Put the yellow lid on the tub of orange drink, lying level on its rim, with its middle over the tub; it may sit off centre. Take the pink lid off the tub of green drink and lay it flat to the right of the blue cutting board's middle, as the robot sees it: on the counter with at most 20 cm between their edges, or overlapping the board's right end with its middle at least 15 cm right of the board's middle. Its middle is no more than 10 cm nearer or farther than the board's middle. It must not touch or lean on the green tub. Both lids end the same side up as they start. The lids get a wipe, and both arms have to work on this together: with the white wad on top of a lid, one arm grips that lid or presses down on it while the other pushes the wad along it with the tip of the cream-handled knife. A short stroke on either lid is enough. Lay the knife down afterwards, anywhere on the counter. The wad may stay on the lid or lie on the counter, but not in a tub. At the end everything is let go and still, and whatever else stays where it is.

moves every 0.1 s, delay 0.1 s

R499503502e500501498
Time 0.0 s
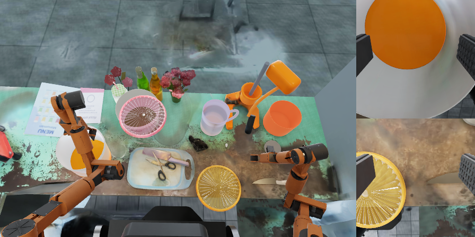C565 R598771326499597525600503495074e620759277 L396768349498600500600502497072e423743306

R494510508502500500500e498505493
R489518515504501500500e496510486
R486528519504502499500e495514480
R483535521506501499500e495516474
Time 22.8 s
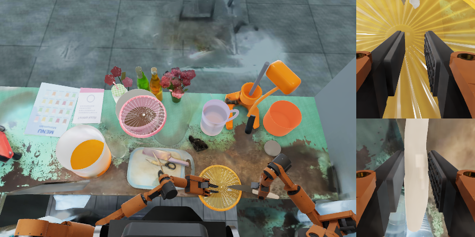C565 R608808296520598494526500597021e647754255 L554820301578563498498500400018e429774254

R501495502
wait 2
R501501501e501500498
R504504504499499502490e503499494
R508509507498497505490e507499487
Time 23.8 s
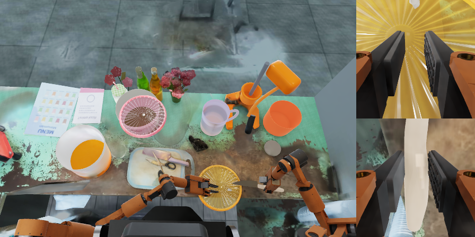C565 R617813303509599494515505599021e653751248 L554820301578563498498500400018e429774254

R538516514501494507490e513492476
R542515512503494505490e512491477
R543513510503495503490e511491479
R539509508503496502490e509492484
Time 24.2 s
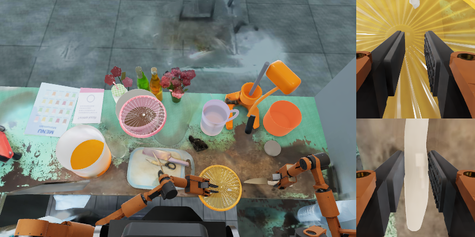C565 R635819309501600497504503600021e657747239 L554820301578563498498500400018e429774254

R530506505503497501490e507494487
R518503502e504496493
R507501501e501499498
hold
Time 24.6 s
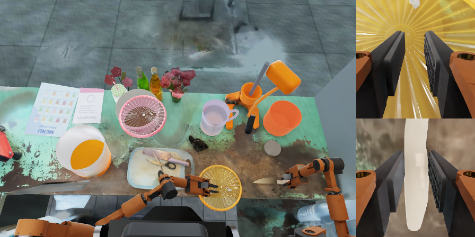C565 R644821310501600500502500600021e659745235 L554820301578563498498500400018e429774254

hold
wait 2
R500506500
R500512500
R500510500
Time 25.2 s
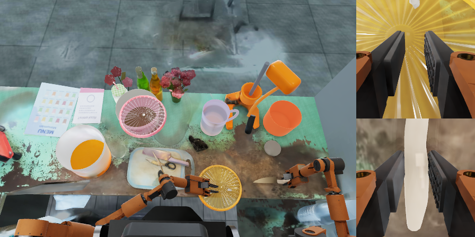C565 R644823311501600501502499600021e659746235 L554820301578563498498500400018e429774254

R499506500
R499505500 Le494500506
R500503499500500500527 Le494500506
R500501499500500500527
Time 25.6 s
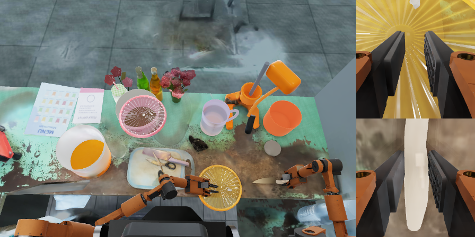C565 R644825311501600501502499600022e658746235 L554820301578563498498500400018e428774255

R500500500500500500524
R500500500500500500507
hold
hold
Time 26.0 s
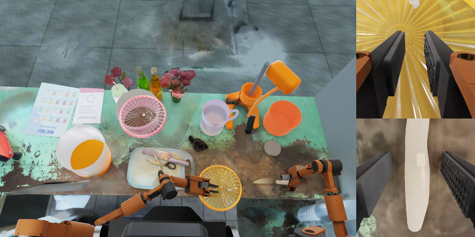C565 R644825310501600500502500600047e659746235 L554820301578563498497500400018e428774255

hold
R500489500 L498489498
R500478500 L497479497
R497477487505501505500 L491478494
R495480474510503510500 L487479491
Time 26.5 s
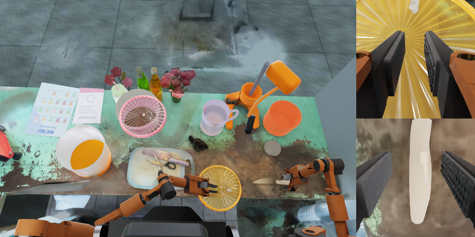C565 R642818310497600505503495600047e661741228 L552814300577564498498499400018e427774254

R496480468511504511500 L485482490
R496481465510504511500 L485481491
R495483462508504511500 L486480491
R495484461508504511500 L486480490
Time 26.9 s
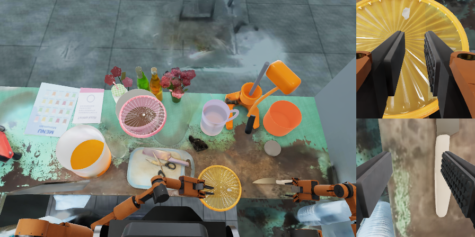C565 R640809296481596522511480597047e667723203 L545806296577564498498499400018e423776252

R495482465509504511500 L486481490
R495482463509504512500 L485480490
R498492478505503507500 L492489494e500501493
R500500492 L499498498e503500495
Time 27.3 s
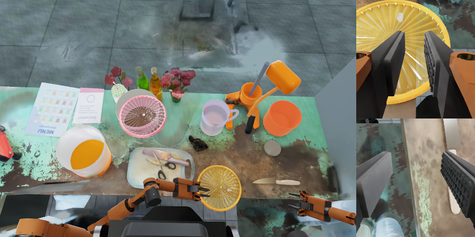C565 R637803283469589534518471594047e665707183 L539799292577564498497500400018e420777249

hold
hold
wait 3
L496505499500498500500e497502492
L484520495498495499500e488505470
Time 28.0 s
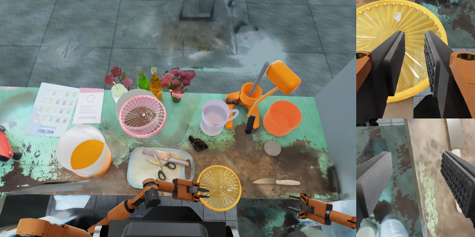C565 R637803283469589534518470594047e663707181 L539799292577564498498500400018e419777246

L468538486497491499500e477506444
L452552477497488500500e467503424
L438560466498488503500e462494412
L432557458499489506500e463484413
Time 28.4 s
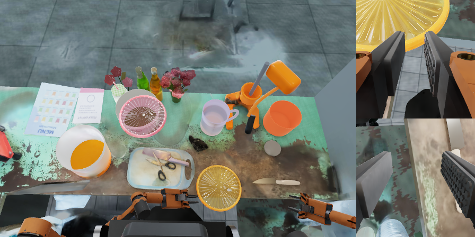C565 R637803283469589534518470594047e663707181 L520819284576564509514497401018e408776219

L434548455500492507500e466476422
L445535458500495506500e472475439
L466520471500497504500e483482463
L487508488e494493486
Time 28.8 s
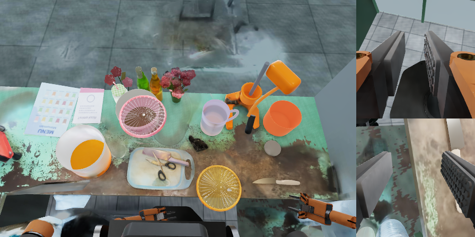C565 R637803283469589535518470594047e663707181 L496835268569570516523499403018e396770194

L498501498
L500499500
hold
hold
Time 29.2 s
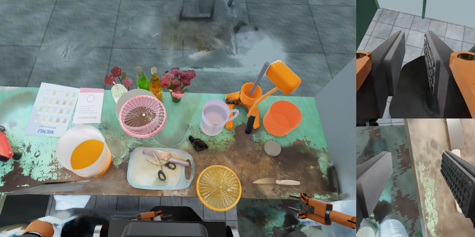C565 R637803283469589535518470594047e662708180 L496835268569570517524500403018e394768191

hold
R500502499499502501500e499502499
R501507494497509506500e492509493
R500513488495517512500e482519485
R495519482493524518500e472529479
R488524479492529524500e462537475
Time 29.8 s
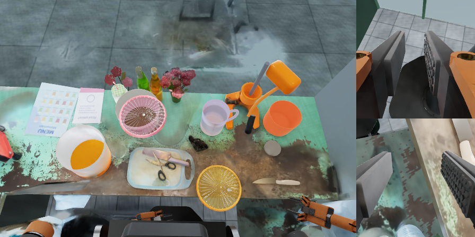C565 R637806280464586536538478590047e657713177 L496835268569570517524500403018e394768191

R480527477492532529500e454541476
R468528478491535534500e444545477
R457526481491536539500e436547482
R447523487492536543500e429546488
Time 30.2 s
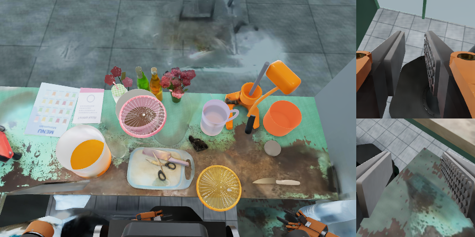C565 R625819269446567551581525553047e632733167 L496835268569570517524500403018e394768191

R439520491493535546500e424543494
R434514497495533546500e422537500
R432507503496530546500e422531505
R435502505497527544500e426524510
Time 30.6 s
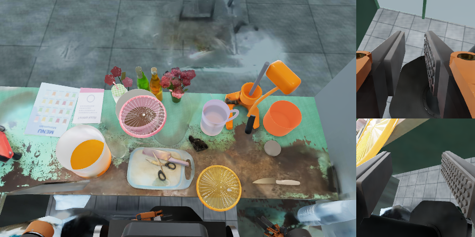C565 R598826267443531576559580511047e602749167 L496835268569570517524500403018e394768191

R440498508499524540500e431518513
R447496508500519534500e441511514
R455494507500515528500e451507513
R469495505500511521500e466503510
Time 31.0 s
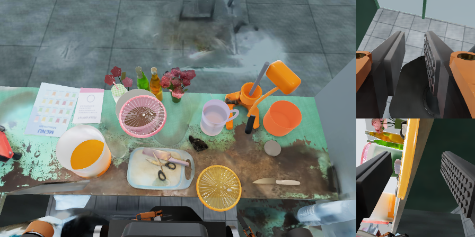C565 R575824271459505591512599500047e578755172 L496835268569570517524500403018e394768191

R481496504500507513500e480502507
R492498502500502504500e492501503
hold
hold
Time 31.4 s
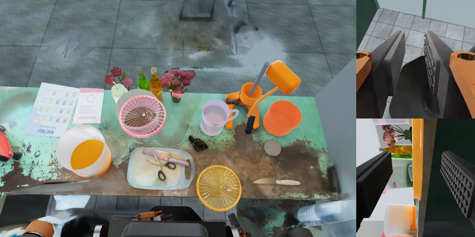C565 R570824272465501593501600499047e570756174 L496835268569570517524500403018e394768191

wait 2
R498500506
R496500511
R496500513
R496500513
